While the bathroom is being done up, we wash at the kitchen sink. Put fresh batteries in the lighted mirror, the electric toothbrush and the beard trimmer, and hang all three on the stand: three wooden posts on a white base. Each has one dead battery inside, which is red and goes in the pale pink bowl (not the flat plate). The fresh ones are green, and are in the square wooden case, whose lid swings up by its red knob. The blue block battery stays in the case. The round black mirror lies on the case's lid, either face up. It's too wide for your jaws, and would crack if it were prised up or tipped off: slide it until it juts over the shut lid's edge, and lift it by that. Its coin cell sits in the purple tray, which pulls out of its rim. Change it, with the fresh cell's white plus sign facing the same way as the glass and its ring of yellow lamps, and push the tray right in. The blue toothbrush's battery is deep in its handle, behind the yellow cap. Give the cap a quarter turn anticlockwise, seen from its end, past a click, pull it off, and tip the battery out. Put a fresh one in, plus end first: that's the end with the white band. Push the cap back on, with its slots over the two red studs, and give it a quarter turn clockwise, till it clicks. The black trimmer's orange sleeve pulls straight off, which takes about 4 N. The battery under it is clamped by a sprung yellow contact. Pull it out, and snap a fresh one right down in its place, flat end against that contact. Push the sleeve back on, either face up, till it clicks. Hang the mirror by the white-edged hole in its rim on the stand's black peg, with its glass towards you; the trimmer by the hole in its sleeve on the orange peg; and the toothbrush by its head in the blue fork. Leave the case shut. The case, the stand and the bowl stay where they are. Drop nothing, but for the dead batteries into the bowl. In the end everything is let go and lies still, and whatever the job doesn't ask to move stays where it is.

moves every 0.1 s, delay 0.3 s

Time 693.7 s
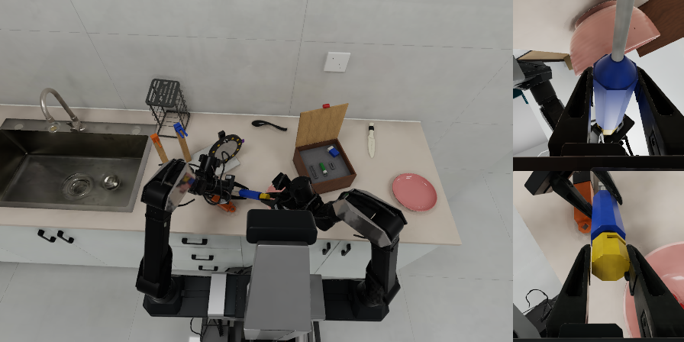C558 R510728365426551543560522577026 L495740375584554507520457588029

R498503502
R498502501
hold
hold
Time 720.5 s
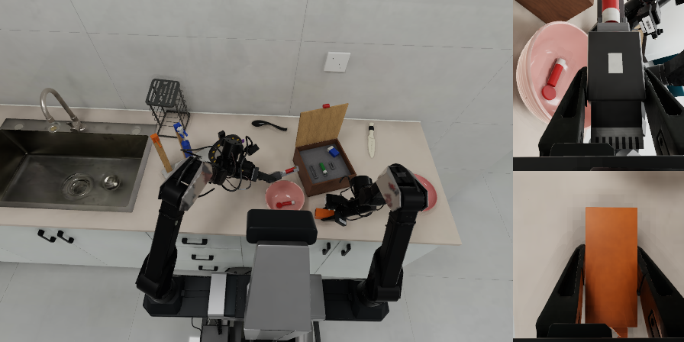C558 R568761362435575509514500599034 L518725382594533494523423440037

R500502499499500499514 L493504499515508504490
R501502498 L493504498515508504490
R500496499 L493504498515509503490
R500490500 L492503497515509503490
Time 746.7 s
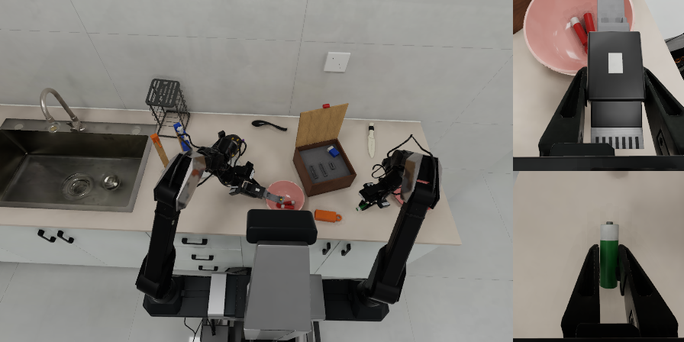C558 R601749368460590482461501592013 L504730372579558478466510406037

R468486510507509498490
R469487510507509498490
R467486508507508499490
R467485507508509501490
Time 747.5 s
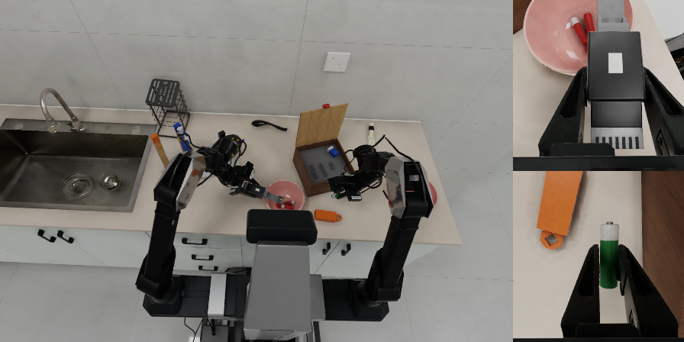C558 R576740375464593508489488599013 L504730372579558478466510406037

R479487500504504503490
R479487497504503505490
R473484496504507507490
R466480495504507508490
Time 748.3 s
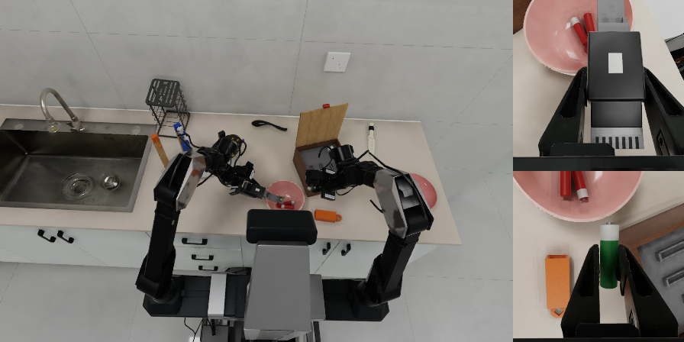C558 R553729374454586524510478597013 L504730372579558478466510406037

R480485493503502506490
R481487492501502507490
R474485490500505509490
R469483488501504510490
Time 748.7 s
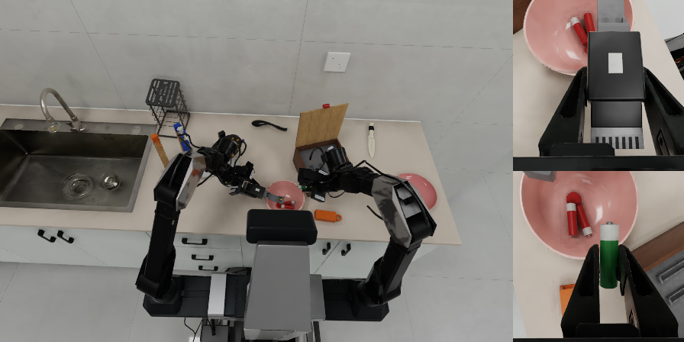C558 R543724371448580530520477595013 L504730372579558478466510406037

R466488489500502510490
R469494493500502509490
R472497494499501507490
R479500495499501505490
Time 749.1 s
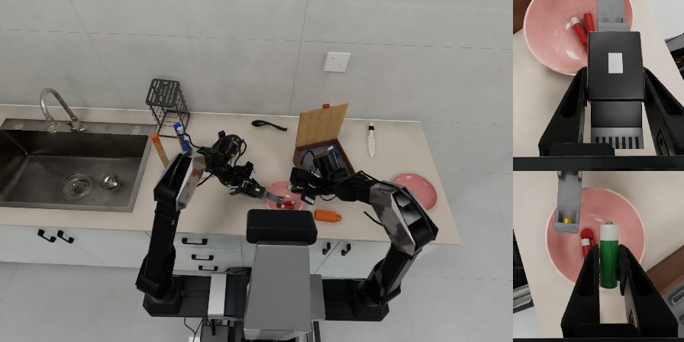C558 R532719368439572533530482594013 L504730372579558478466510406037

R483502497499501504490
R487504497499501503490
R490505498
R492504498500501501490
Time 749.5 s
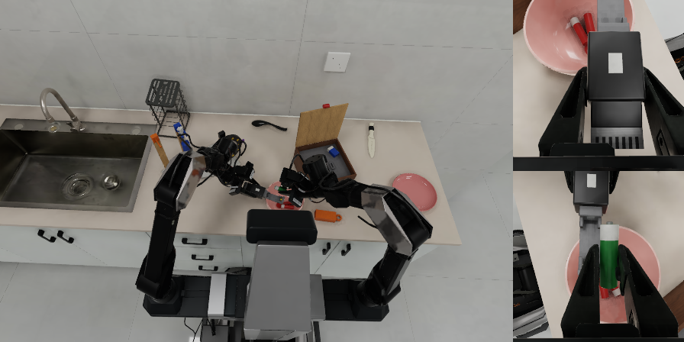C558 R523718366433567533533486593013 L504730372579558478466510406037

R493503499500501502490
R494503499
R497502500
R498503500
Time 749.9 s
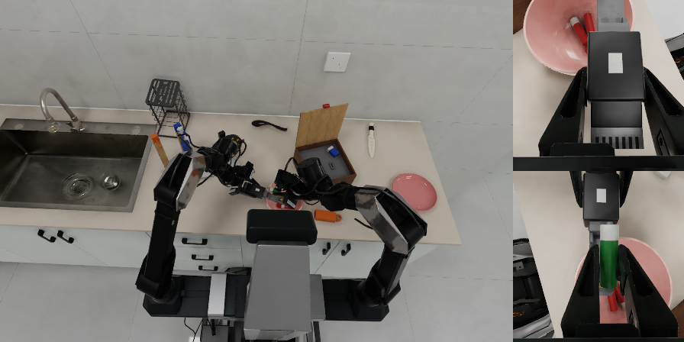C558 R519719366432565534534488593013 L504730372579558478466510406037

R499505501500501501490
R500505500
R501504500
hold
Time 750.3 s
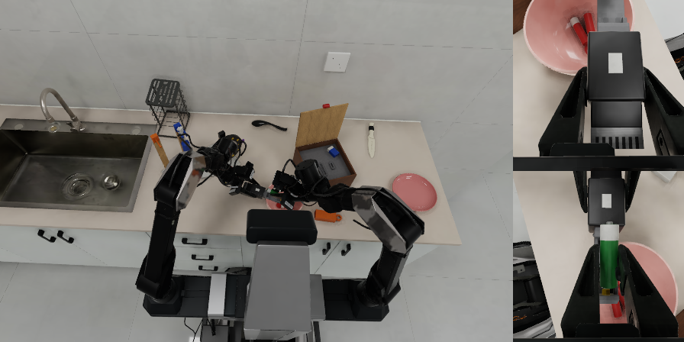C558 R517721365431564534535488593013 L504730372579558478466510406037

hold
hold
hold
hold
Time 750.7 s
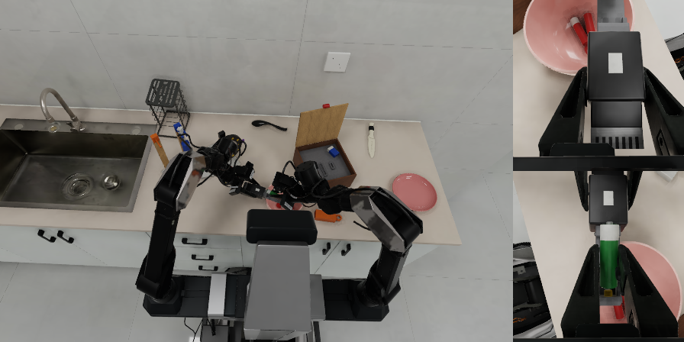C558 R517722365431564534535489593013 L504730372579558478466510406037

R502500501
R503502502500502500490
R503504502
R503506501500502499490
R503508501
R502510502
R501511502499501499490
R501510502
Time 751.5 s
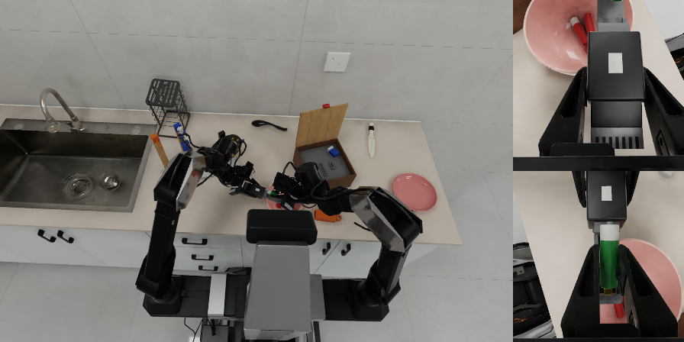C558 R518724365432564535537488592013 L504730372579558478466510406037

R501509502
R501507502
R501505501
R501503501
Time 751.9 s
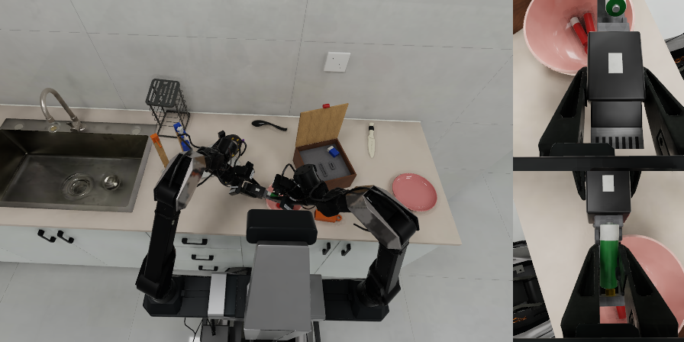C558 R518727366433565535537489592013 L504730372579558478466510406037

R501502500
R502501500
R503501499
R505502498499500498490
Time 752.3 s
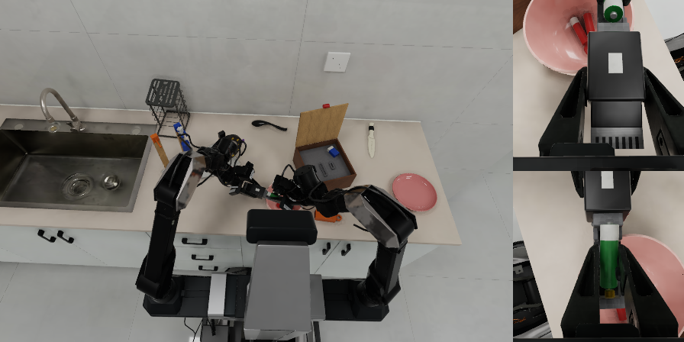C558 R518728366433565535537489592013 L504730371579558477466510406037

R506502497
R505502496498500495490
R504503495498500492490
R502504497497501490490
R501506498495501488490
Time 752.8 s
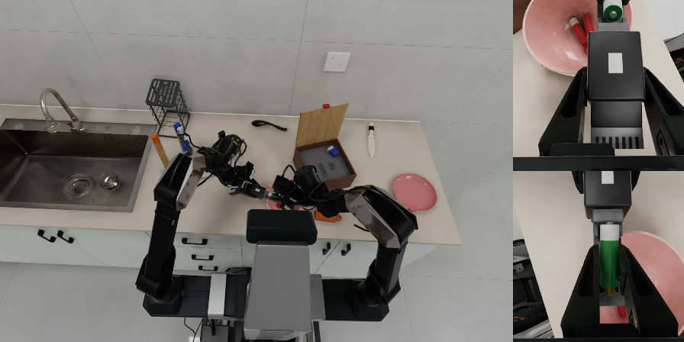C558 R519728365434567534537489592013 L504730371579557477466510407037

R501506499495501487490
R501507499495501487490
R500506500496501490490
R499505501497500492490
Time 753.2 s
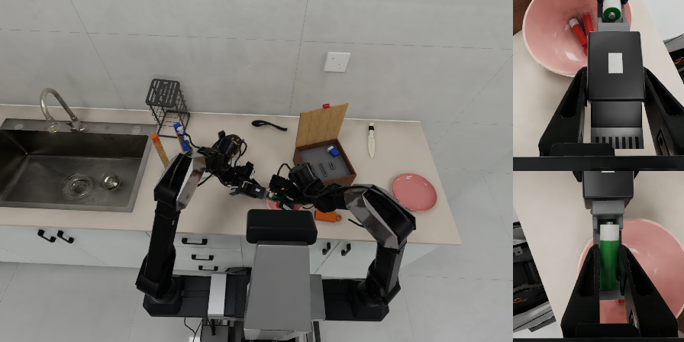C558 R520729365445577532538488592013 L504730371579557477466510407037

R499504501498500495490
R499503501
R501503500
R502503500
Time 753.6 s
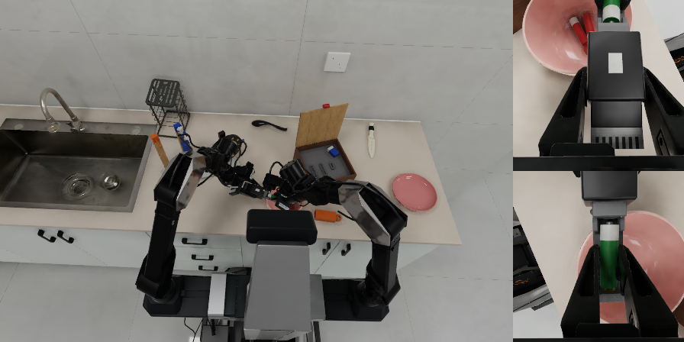C558 R519730366453583530537488592013 L504730371578558477466510406037

R502503499
R502503499
R502502499
R502502499
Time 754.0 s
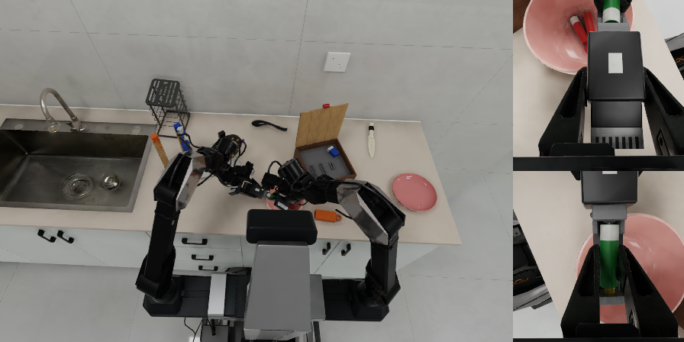C558 R519730366453583530537488592013 L504730372579558478466510406037

R502502499
R501502499
R501502499
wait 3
R501501500499500500514
R501501500499500500513
R500501499500500500510
R498498501
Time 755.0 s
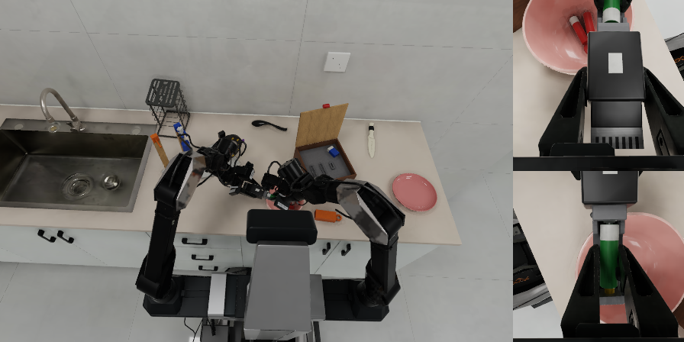C558 R519730366454584529537488592015 L504730371578558477466510406037

R498498501
R499498502
R499498502
R499498501
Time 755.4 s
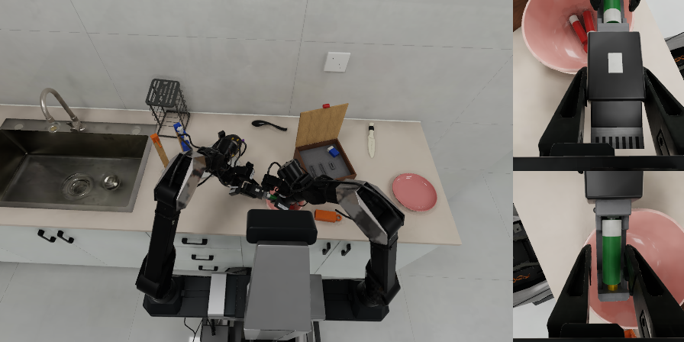C558 R519731365455584528537489592025 L504731371578558478466510406037

R501493500
R504489499
R513483495
R519479491500498500500
R529484489498496500509
R534494489496495499509 L500502501
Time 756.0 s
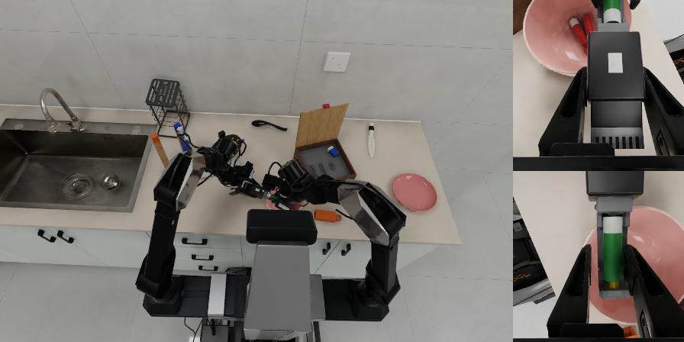C558 R521729364455585528536489592025 L504730371579557477466510406037

R529498493497497499505 L500501501
R527505498498496501500
R529511502497495502500
R534516504496496501500
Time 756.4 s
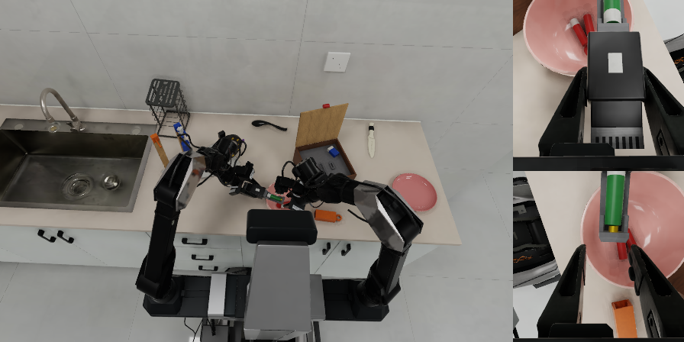C558 R532727360456587522531492595033 L504730371579557477466510407037

R521509504
R520510503498498503507
R524513502499495505507
R533518503498497504500
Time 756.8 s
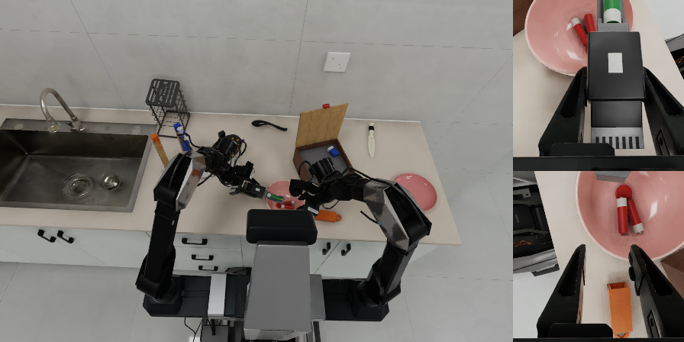C558 R544732360455588515525496597033 L504730372579557478466510407037

R523512503498499503500
R522511501499499505500
R526513500500497508500
R534517498499498508500
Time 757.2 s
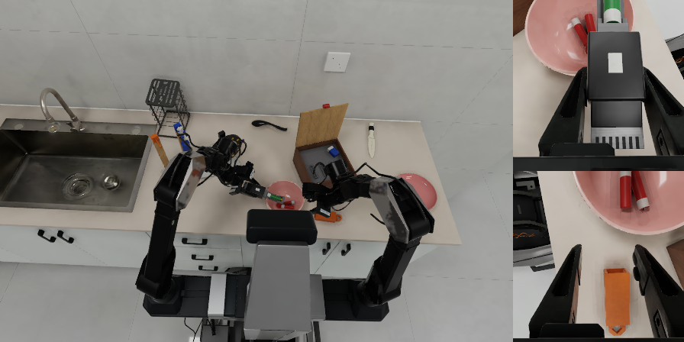C558 R553738360450586510519500598039 L504730372579557478466510407037

R523511500499500505500
R517511503500501504510
R514512504502499504510
R516514503501501504506
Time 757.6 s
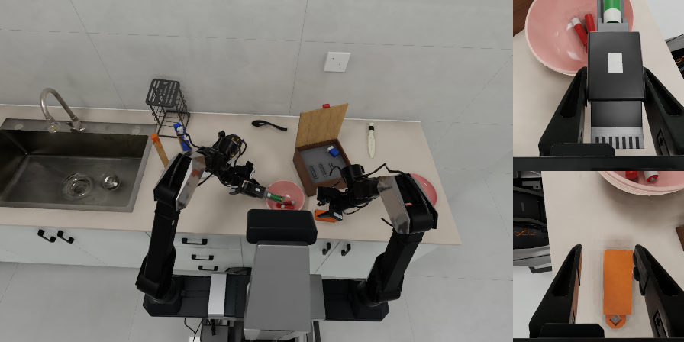C558 R563744359442581507515502599039 L504730372579557478466510407037

R513511503500501504500
R510508503
R507506503
R504504504501500502500
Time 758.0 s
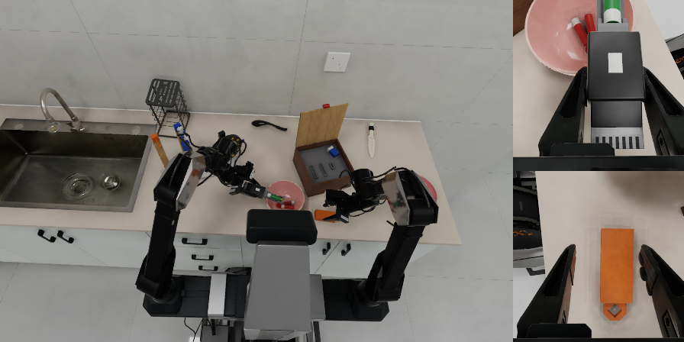C558 R568748359438578507513501599049 L504730372579557478466510407037

R504504504
R504504505
R504504505
R503504505
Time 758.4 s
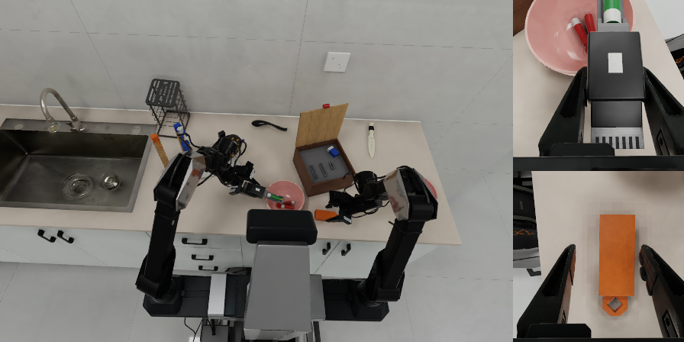C558 R570751359437577506513502599049 L504730372579557478466510407037

R502503505
R501500504
R500498504
R500497504
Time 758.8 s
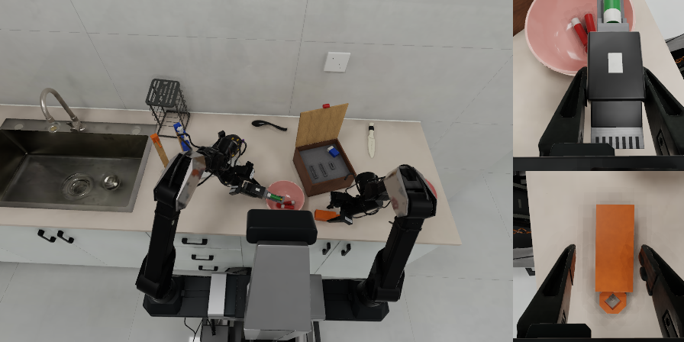C558 R572753360437577506513502599049 L504730372579557478466510407037

R499497503
R499498503
R500498502
R500498502
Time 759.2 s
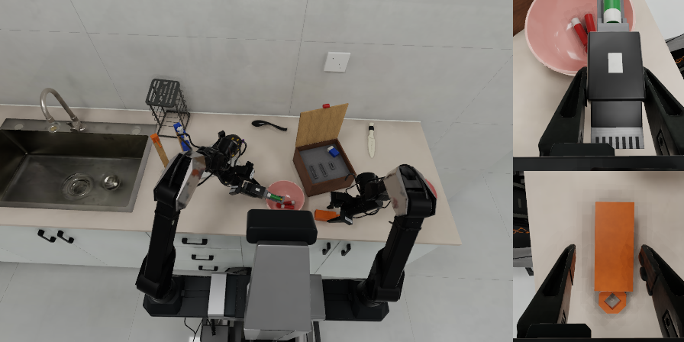C558 R572754360437577506513502599049 L504730372579557478466510407037

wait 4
R497503501501499501500
R493507502
R489513502
R485519501500500500500
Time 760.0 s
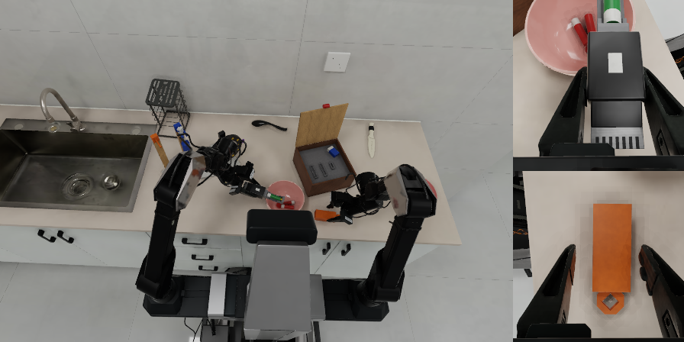C558 R571753361436576508513501599049 L504730372579557478466510407037

R485519500
R487517498
R492512498
R494509497
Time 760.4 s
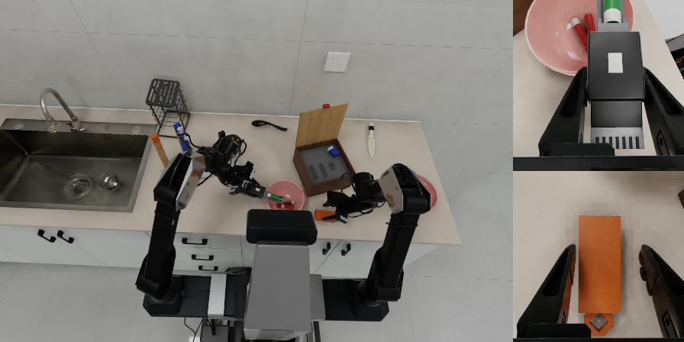C558 R567758364435576510513498599049 L504730372579557478466510407037

R497506497
R499504497
R500502498499500499460
R500502498499500499460
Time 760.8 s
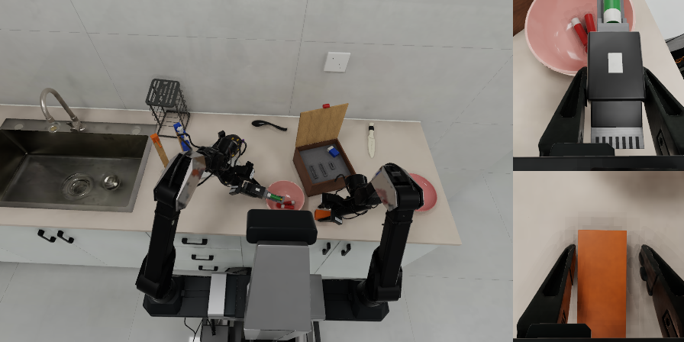C558 R565761364435575510513498599049 L504730372579557478466510407037

R500502498499500499464
R500502498499500499466
R500502498499500499466
R500502498499500499466
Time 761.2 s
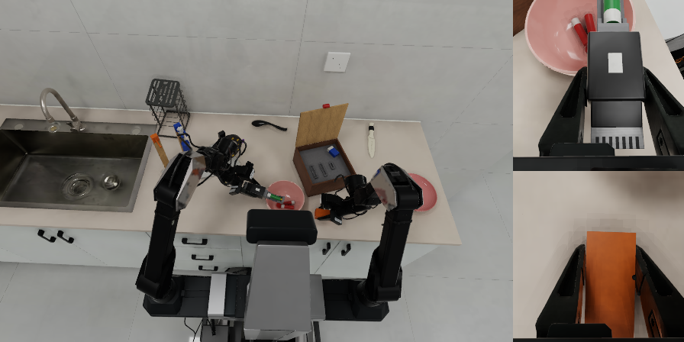C558 R565761364435576510513498599034 L504730372579557478466510407037

R500502499
hold
R501497500
R503492501500501500490
R507481500
R509471501
R500460504504502499490
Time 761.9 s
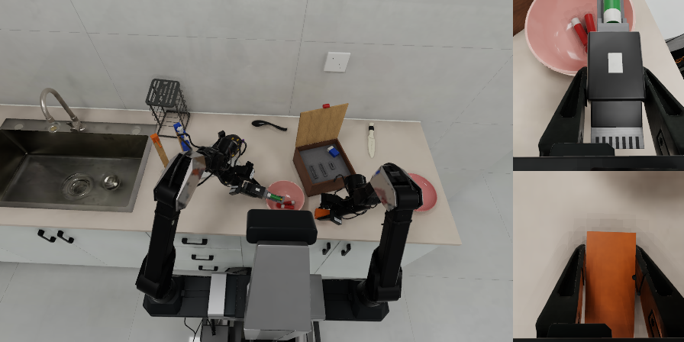C558 R565761363436577508513500599034 L504730372579557478466510407037

R490455506505503497490
R472454503507505498490
R459455501509507499490
R456464496510505501490
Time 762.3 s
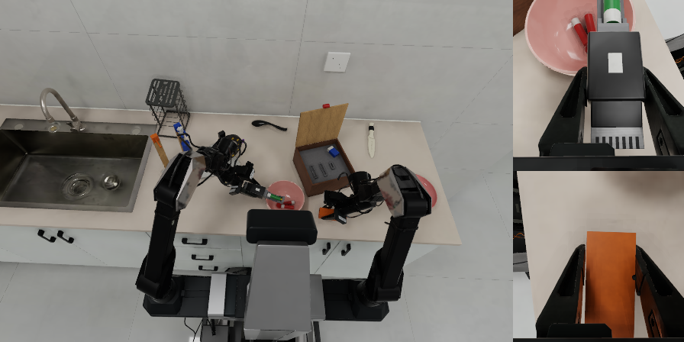C558 R566750361440579509516501599034 L504730372579557478466510407037

R461473493508504503490
R468481492506504504490
R477485495505502504490
R480488496504501504490
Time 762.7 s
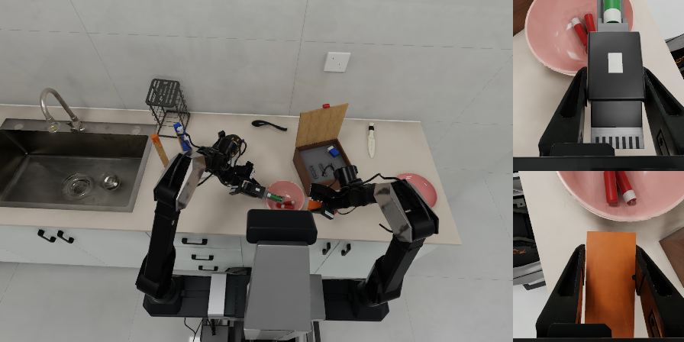C558 R551738361443579522528493596034 L504730372579557478466510407037

R482490499504502503490
R483491499503501503490
R486492499503500503490
R489492500503500503490
